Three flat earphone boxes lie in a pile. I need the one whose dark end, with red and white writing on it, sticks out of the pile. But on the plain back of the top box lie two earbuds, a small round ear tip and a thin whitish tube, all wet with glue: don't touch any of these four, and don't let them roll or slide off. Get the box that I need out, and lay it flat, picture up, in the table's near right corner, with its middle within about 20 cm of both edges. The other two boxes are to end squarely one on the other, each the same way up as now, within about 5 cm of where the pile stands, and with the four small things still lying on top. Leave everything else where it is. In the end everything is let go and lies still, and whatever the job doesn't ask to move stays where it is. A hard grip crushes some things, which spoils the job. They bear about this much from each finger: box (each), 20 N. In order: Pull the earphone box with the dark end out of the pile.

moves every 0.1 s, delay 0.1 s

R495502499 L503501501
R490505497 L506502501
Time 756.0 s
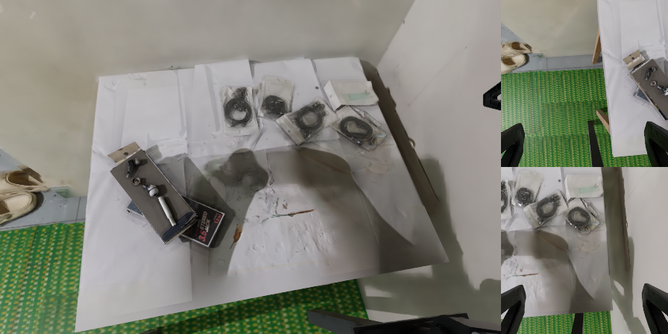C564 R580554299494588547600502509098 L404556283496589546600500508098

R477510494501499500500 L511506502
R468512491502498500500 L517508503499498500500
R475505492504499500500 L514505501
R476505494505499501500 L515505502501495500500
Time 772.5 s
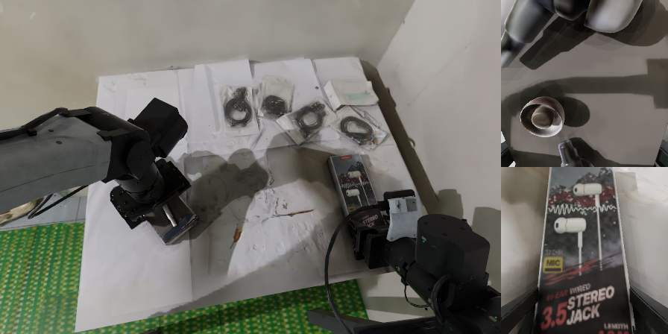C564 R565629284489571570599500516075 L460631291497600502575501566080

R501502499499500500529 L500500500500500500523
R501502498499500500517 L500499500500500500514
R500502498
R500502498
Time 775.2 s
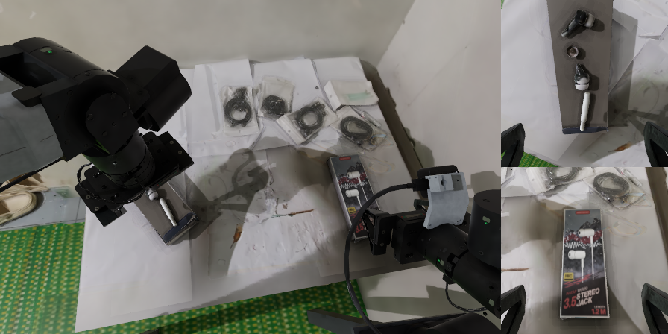C564 R565606283489571569599500515097 L462604289491599508575501566098

hold
L500502500
hold
hold
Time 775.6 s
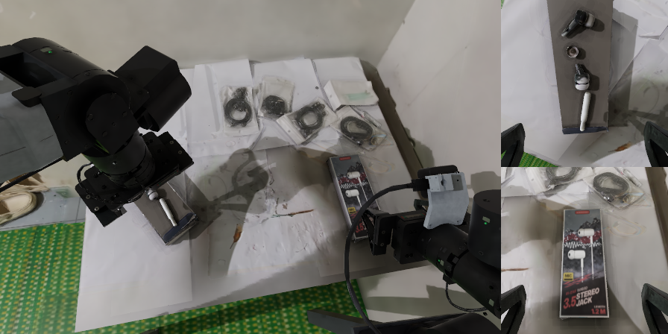C564 R565606283489571569599500515097 L462604289491599508575501566098

hold
hold
hold
hold
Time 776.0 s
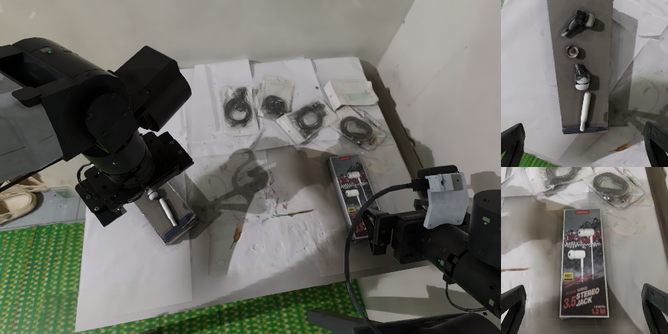C564 R565606283489571569599500515097 L462604289491599508575501566098

hold
hold
hold
hold
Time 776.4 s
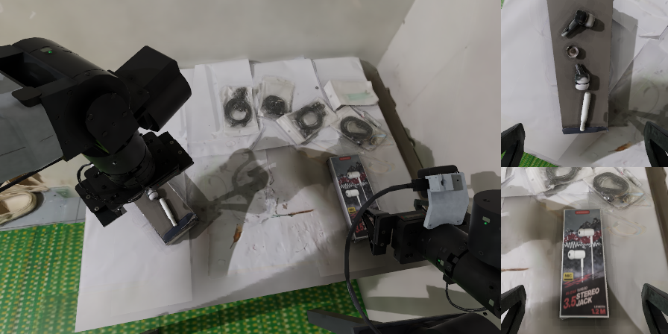C564 R565606283489571569599500515097 L462604289491599508575501566098

hold
hold
hold
hold
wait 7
done
